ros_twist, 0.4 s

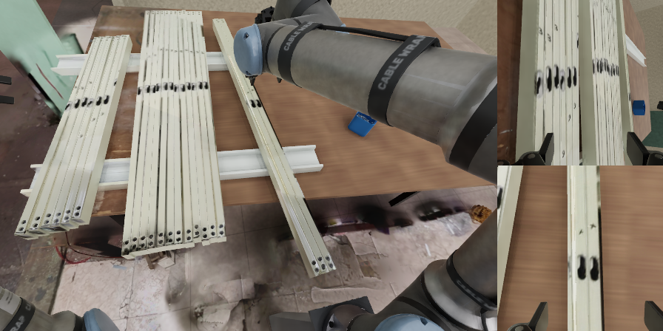R 697 -238 201, 26 2 -96, 7 -100 0, 87. L 716 447 199, 22 -85 -49, -5 -51 86, 72. Camera 130 -20 657, 50 -19 -84, -20 -97 10

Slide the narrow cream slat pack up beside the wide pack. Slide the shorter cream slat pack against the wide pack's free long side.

right_twist: {linear: {x: 0.011, y: 0.002, z: -0.041}, angular: {x: 0.00, y: 0.00, z: 0.00}}
right_gripper: {position: 0.087}
left_twist: {linear: {x: 0.067, y: -0.028, z: -0.161}, angular: {x: -0.13, y: 0.03, z: -0.04}}
left_gripper: {position: 0.071}
